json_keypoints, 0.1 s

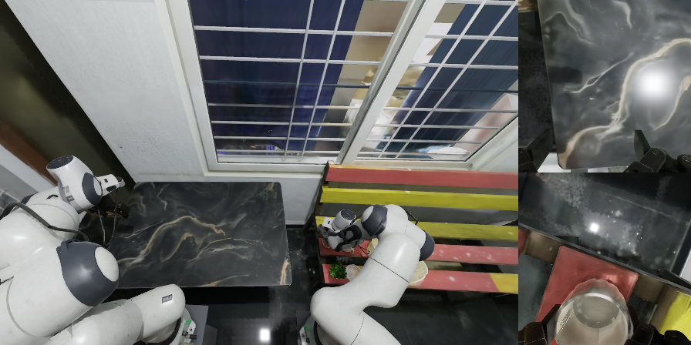R 481 -480 -215, 0 0 -100, 94 35 0, 71. L 357 588 246, 0 -1 -100, 1 -100 1, 87. Camera -47 -20 1081, 64 0 -77, 4 -100 3
{"right": {"points": [481.0, -479.9, -95.3, 438.9, -495.9, -215.5, 524.0, -463.8, -215.2]}, "left": {"points": [356.6, 588.4, 365.7, 357.2, 533.8, 246.1, 356.1, 641.2, 245.3]}}

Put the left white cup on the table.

{"right": {"points": [478.2, -463.8, -21.5, 453.9, -471.9, -141.4, 501.4, -454.9, -141.6]}, "left": {"points": [356.8, 588.4, 365.8, 357.2, 533.8, 246.1, 356.2, 641.5, 245.5]}}
